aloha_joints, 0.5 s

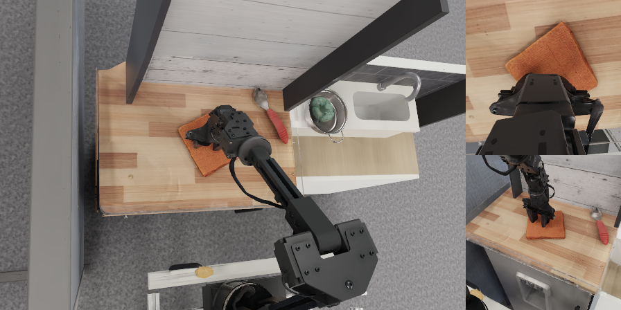R joints 9 17 27 1 44 13, 307 43 19, 3 -1 -100, -11 -99 1, 28. Camera 146 251 716, 18 -34 -92, -5 -94 34
[0.155, 0.304, 0.463, 0.016, 0.766, 0.234, 0.55]

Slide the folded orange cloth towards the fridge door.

[0.464, 0.315, 0.474, 0.018, 0.766, 0.525, 0.56]
